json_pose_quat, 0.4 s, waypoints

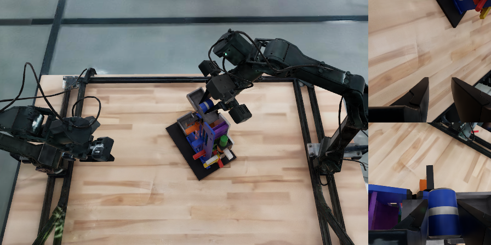R 85 -42 311, -24 65 -72, 85 50 16, 25. L -35 237 221, -9 -59 -80, -21 -78 59, 21. Camera -310 11 1041, 43 1 -90, 0 -100 -1
{"right": {"position": [0.085, -0.042, 0.311], "rotation": [0.280, -0.433, -0.820, -0.248], "gripper": 0.025}, "left": {"position": [-0.035, 0.237, 0.221], "rotation": [0.313, 0.943, -0.112, -0.010], "gripper": 0.021}}

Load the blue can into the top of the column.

{"right": {"position": [0.086, -0.041, 0.302], "rotation": [0.281, -0.431, -0.820, -0.252], "gripper": 0.000}, "left": {"position": [-0.035, 0.236, 0.221], "rotation": [0.313, 0.943, -0.113, -0.010]}}
